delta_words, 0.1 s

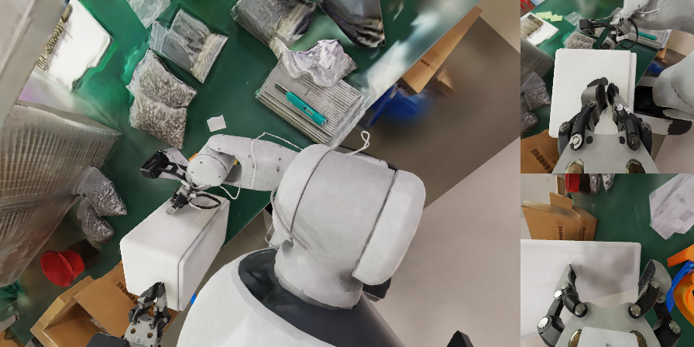R -366 596 -173, -71 50 -50, 14 80 59, 117. L -331 429 -348, 9 48 87, 99 5 -14, 0. Camera 749, -20 97 -16, 98 20 0

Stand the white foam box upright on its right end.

R right 4 up 3 away 15 tipaway 0 close 1 L right 9 down 5 away 28 tipnear 5 cw 2
